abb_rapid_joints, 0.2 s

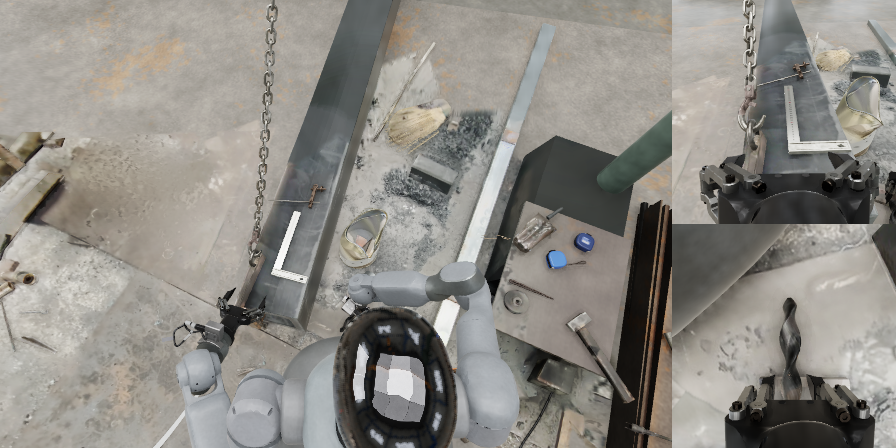R joints -3 78 -87 71 -8 -19 -46, 321 6 26, -6 5 -100, 63 78 0, 37. L joints 109 -80 -76 -136 -13 35 46, 303 337 404, 79 -21 -58, -27 -96 -1, 97. Camera 19 57 1546, 41 2 -91, 1 -100 -2
T_ROB_R: MoveAbsJ [-2.8,78.4,-87.4,70.5,-7.6,-18.5,-46.5], vmax, fine, tool0;
T_ROB_R: g_MoveTo 37.1;
T_ROB_L: MoveAbsJ [109.2,-80.1,-75.7,-136.2,-13.4,34.9,45.8], vmax, fine, tool0;
T_ROB_L: g_MoveTo 96.6;

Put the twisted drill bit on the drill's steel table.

T_ROB_R: MoveAbsJ [-2.8,78.6,-87.3,70.3,-7.6,-18.5,-46.6], vmax, fine, tool0;
T_ROB_R: g_MoveTo 0.0;
